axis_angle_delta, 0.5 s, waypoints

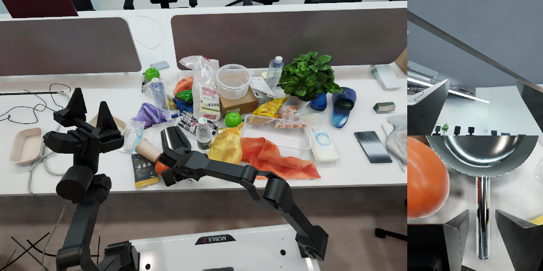R 318 103 27, 42 11 -90, 32 -95 4, 33. L 284 276 507, 50 -31 81, -63 -77 9, 85. Camera -80 45 876, 55 -3 -83, -8 -100 -2

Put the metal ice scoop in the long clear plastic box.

right position: 0.1 0.0 -0.1; rotation: 0.02 0.57 0.82 0.7; gripper: 0.0
left position: -0.1 0.0 0.0; rotation: -0.20 0.03 0.98 0.2; gripper: 8.5
